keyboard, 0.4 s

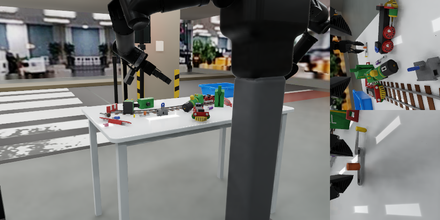R 479 311 1445, -70 71 -8, 16 6 -98, 33. L 8 148 1277, 73 56 40, -38 -15 91, 67. Camera 344, 0 23 97, 100 0 0

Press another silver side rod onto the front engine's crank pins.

R> x33 L> x1
